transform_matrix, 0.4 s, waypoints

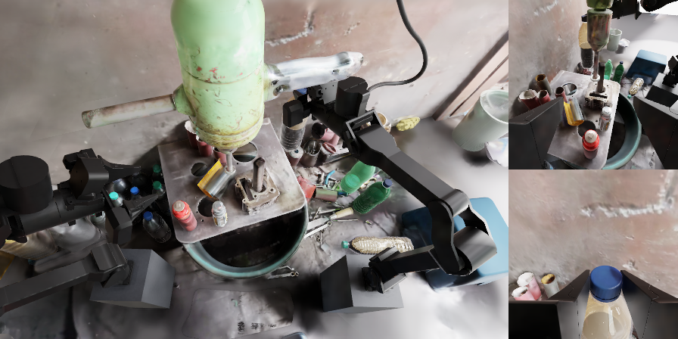R 414 -122 312, 84 48 -25, 50 -87 0, 25. L 115 213 345, 55 -72 -43, -79 -61 1, 72. Camera -126 1 835, 50 -1 -87, 2 -100 2
right matrix: 0.221 0.498 0.838 0.414 0.122 -0.867 0.483 -0.122 0.968 -0.005 -0.252 0.312; gripper: 0.025
left matrix: 0.269 -0.789 0.552 0.115 -0.331 -0.614 -0.716 0.213 0.905 0.010 -0.426 0.345; gripper: 0.072

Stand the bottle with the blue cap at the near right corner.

right matrix: 0.200 0.615 0.762 0.297 0.152 -0.788 0.596 -0.126 0.968 -0.004 -0.251 0.276; gripper: 0.000
left matrix: 0.268 -0.790 0.551 0.115 -0.332 -0.613 -0.717 0.213 0.905 0.009 -0.426 0.345
